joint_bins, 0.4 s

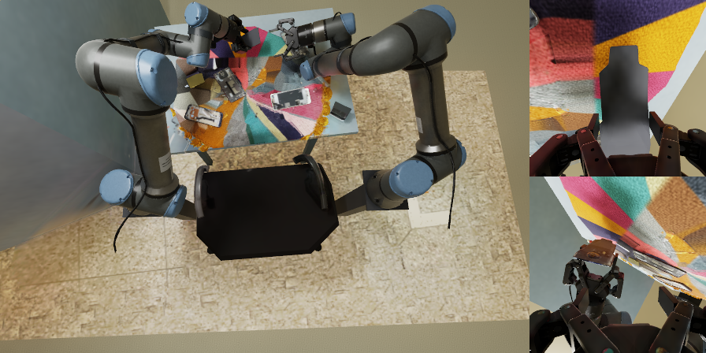R joints -61 -141 -96 22 146 116, 586 -44 118, -1 95 -32, -84 -18 -51, 88. L joints -105 -126 -99 -18 65 -116, 642 55 77, 30 -51 -81, 95 15 26, 65. Camera -178 -7 1118, 22 0 -98, -3 -100 -1

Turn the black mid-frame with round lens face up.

126 121 140 126 127 124 255 133 124 114 173 97 134 160
